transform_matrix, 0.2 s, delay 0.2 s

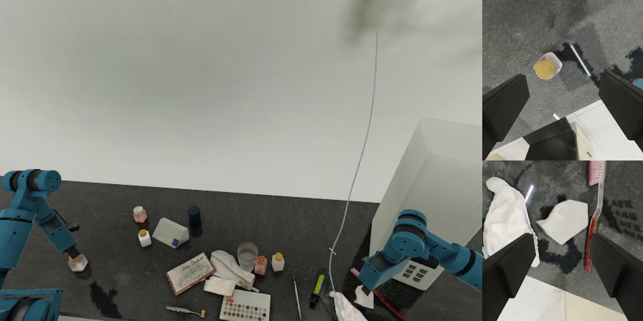R 411 -431 83, 0 -1 -100, 39 -92 1, 50. L 545 539 137, 6 -1 -100, -64 -77 -3, 64. Base. Camera 51 1 802, 83 -4 -55, -4 -100 1
right matrix: 0.919 0.395 0.001 0.411 0.395 -0.919 -0.008 -0.431 -0.002 0.008 -1.000 0.083; gripper: 0.050
left matrix: 0.766 -0.639 0.064 0.545 -0.640 -0.768 -0.009 0.539 0.055 -0.034 -0.998 0.137; gripper: 0.064
base: 0.000 0.000 0.000

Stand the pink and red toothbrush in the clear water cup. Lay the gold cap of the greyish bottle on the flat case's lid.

right matrix: 0.918 0.396 0.001 0.411 0.396 -0.918 -0.009 -0.431 -0.003 0.009 -1.000 0.083
left matrix: 0.743 -0.669 -0.002 0.542 -0.669 -0.743 0.009 0.608 -0.007 -0.005 -1.000 0.123
base: 0.000 0.000 0.001
